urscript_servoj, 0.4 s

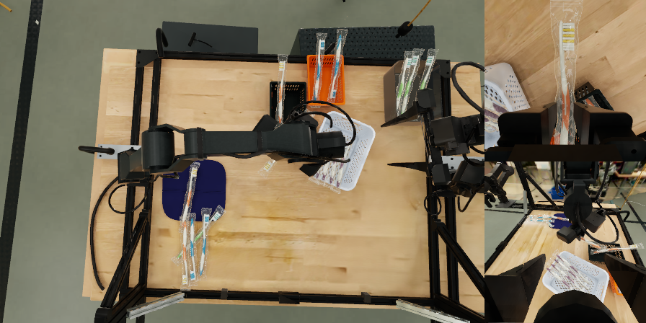R joints -28 58 58 -38 -31 -20, 57 -158 288, -13 84 -53, 99 15 -1, 79. L joints 6 121 104 -68 -12 -49, 77 38 120, 21 -7 -97, 56 82 6, 18. Camera -48 154 873, 10 0 -100, 3 -100 0
servoj([-0.4805, 1.0124, 1.0141, -0.6582, -0.5394, -0.3565]) # right
rq_move(3) # right
servoj([0.1123, 2.1149, 1.8230, -1.1882, -0.2094, -0.8545]) # left
rq_move(198) # left

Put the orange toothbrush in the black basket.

rq_move(1) # right
servoj([0.3142, 2.2485, 2.0377, -1.2012, -0.3560, -1.0333]) # left
rq_move(255) # left
